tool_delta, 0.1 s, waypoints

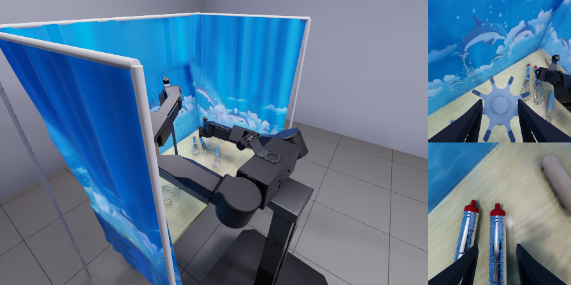R -81 816 1271, -30 82 48, 95 21 23, 45. L -230 442 988, -28 65 70, 93 -1 37, 43. Base. Camera 871, 0 56 83, 100 0 0

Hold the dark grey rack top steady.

R499500500500499499501 L501500507499501500502 B500500499
